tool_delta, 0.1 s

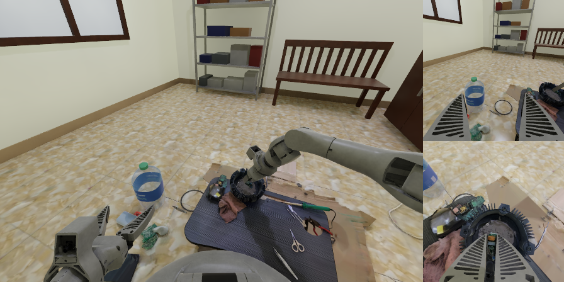R 183 629 608, -19 88 43, 88 -4 46, 17. L -230 433 302, 0 34 94, 100 -3 1, 119. Base. Camera 727, 0 55 84, 100 -1 0

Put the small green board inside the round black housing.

R501502512500500500495 L500500500 B500500500
